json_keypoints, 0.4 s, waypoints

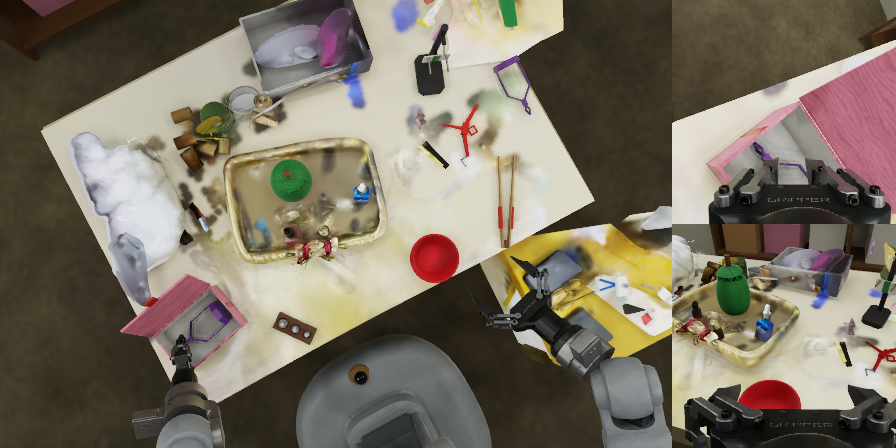R 304 -350 202, 79 21 -58, 25 -97 0, 102. L 465 263 77, 51 5 -86, 80 -38 45, 27. Camera 469 -108 1263, 5 -3 -100, -47 -88 0
{"right": {"points": [209.2, -374.5, 271.2, 289.0, -290.8, 202.4, 319.4, -408.7, 201.9]}, "left": {"points": [403.8, 256.7, 179.7, 483.5, 254.1, 87.1, 446.0, 272.0, 66.0]}}

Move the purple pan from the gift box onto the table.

{"left": {"points": [418.8, 269.3, 180.8, 482.5, 262.4, 76.5, 438.0, 270.0, 59.9]}}
